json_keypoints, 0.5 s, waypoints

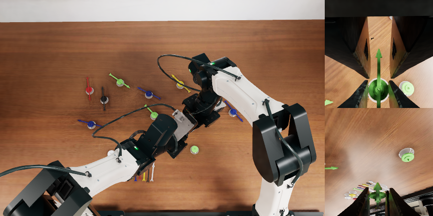R 282 -52 90, -29 30 -91, -76 -65 3, 23. L 266 -30 85, 48 -57 -66, -76 -65 0, 22. Camera 9 28 897, 38 1 -92, 0 -100 -1
{"right": {"points": [317.4, -88.1, 199.5, 298.6, -38.5, 89.8, 266.3, -66.3, 91.0]}, "left": {"points": [208.0, 38.9, 164.8, 249.4, -43.6, 85.2, 281.8, -16.2, 85.0]}}

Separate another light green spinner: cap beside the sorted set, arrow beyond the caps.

{"right": {"points": [318.6, -87.2, 198.4, 290.9, -44.7, 89.1, 275.8, -57.8, 89.8]}, "left": {"points": [208.3, 38.5, 164.3, 258.9, -36.8, 85.2, 274.1, -23.8, 85.1]}}
